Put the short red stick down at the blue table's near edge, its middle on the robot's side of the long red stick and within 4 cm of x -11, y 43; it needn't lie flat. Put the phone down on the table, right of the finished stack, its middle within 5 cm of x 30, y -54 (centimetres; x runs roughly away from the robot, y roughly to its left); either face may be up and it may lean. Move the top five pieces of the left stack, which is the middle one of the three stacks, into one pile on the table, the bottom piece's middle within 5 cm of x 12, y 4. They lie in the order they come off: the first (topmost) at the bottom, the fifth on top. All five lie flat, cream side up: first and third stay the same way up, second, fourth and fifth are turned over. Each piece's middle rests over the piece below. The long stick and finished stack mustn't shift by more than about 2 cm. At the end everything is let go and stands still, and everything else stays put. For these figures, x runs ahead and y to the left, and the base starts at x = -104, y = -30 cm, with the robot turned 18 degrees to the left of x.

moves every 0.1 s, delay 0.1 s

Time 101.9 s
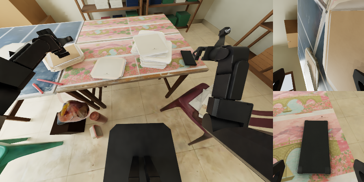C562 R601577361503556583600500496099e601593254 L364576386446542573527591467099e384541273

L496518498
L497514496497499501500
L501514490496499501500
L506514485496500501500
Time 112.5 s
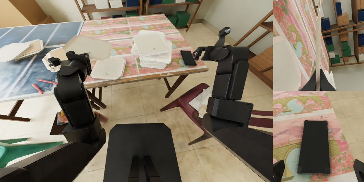C562 R601577361503556583600500496099e602593254 L438563341496515599524404516002e440606241

L521539501490504487498e528506491
L519539502490503487498
L518538502489503488498
L518539501489502488498
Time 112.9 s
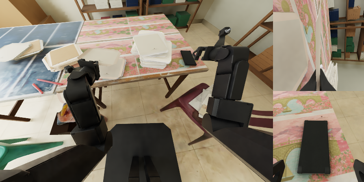C562 R601577361503556583600500496099e602593254 L445575341504526597511404525002e447607238

L512525502491501493518
L506515501493500497518e497499505
L503503503496500500534
L502500504496501501522
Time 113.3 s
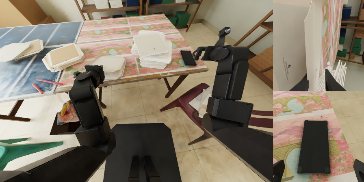C562 R601577361503556583600500496099e602593254 L448584340508537592502407537028e450608238

L501497505497500501532
L502496505497501501522
L502497504496501501531
L501496505497500501521
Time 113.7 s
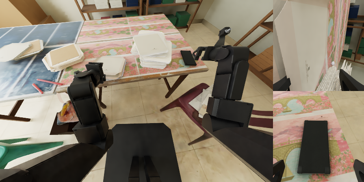C562 R601577361503556583600500496099e602593254 L448585340508544589503410544069e446607242

L502495505498500500531
L502497504497500500521
L499497489499500501511
L498496475
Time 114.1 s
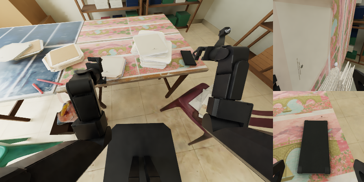C562 R601577361503556583600500496099e602593254 L448584340508547588503412547099e445606244

L496498463
L496501464
L497497479
L496478479508500499500
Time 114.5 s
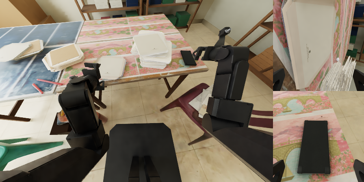C562 R601577361503556583600500496099e601593254 L448584328508547588504412547099e443607234

L495460474516500498500
L495470479512499499500e512504483
L499492491503499499500e511502494
L503500502
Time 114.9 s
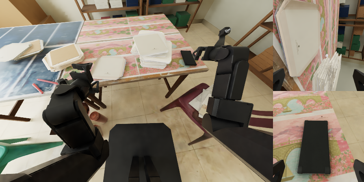C562 R601577361503556583600500496099e601593254 L446574320507535593505406535099e444608229

L504501503
L503500503
L503501503
L502500502
L501502502
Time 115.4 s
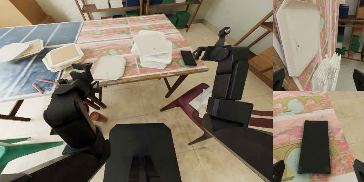C562 R601577361503556583600500496099e602593254 L446573320508534594504406534099e445608229

L501502501
L501502501
hold
hold
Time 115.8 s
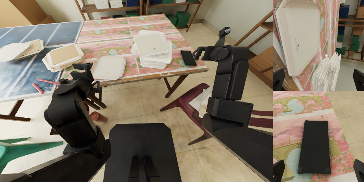C562 R601577361503556583600500496099e602593254 L447574321508535593503406534099e446608229

hold
hold
hold
hold
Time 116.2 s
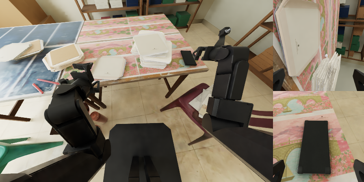C562 R601577361503556583600500496099e602593254 L447574321508535593503406535099e446608229

hold
hold
hold
hold
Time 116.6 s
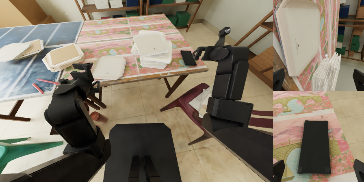C562 R601577361503556583600500496099e602593254 L447574321508535593503406535099e446608229

hold
hold
hold
hold
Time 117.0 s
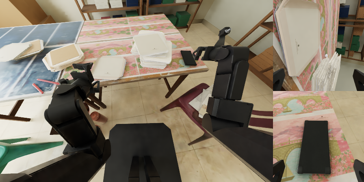C562 R601577361503556583600500496099e602593254 L447574321508535593503406535099e446608229

done
